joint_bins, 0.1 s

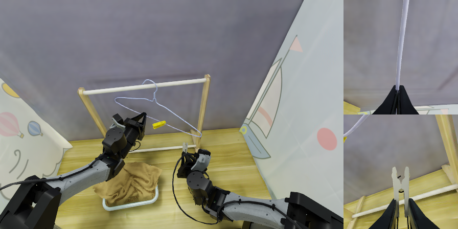R joints 54 73 21 37 43 41, 286 -107 173, 97 18 -19, 6 -86 -50, 14. L joints -32 96 51 45 -5 -87, 438 55 261, 89 -45 0, -2 -4 100, 3. Camera -46 -44 839, 64 -3 -77, -8 -100 -3

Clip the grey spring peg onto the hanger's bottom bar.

133 136 132 138 136 137 0 128 128 128 128 128 128 0
